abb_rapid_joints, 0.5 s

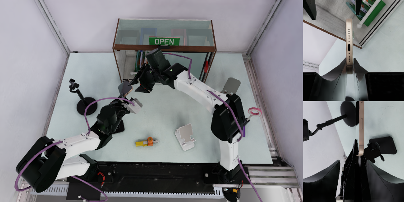R joints 41 113 103 -34 -16 72, 343 108 218, 33 66 -67, -24 -63 -74, 40. L joints -35 69 17 45 -15 48, 328 164 163, 94 -33 -11, -29 -58 -76, 9. Camera -169 6 955, 51 2 -86, 2 -100 -2
T_ROB_R: MoveAbsJ [41.3,113.4,103.4,-34.3,-16.3,71.7], vmax, fine, tool0;
T_ROB_R: g_MoveTo 40.1;
T_ROB_L: MoveAbsJ [-35.0,69.3,17.3,44.9,-15.3,47.7], vmax, fine, tool0;
T_ROB_L: g_MoveTo 9.0;

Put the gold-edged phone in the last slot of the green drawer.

T_ROB_R: MoveAbsJ [41.2,113.0,103.4,-34.4,-16.4,71.5], vmax, fine, tool0;
T_ROB_R: g_MoveTo 39.9;
T_ROB_L: MoveAbsJ [-34.8,69.2,17.9,48.1,-15.8,47.6], vmax, fine, tool0;
T_ROB_L: g_MoveTo 0.0;
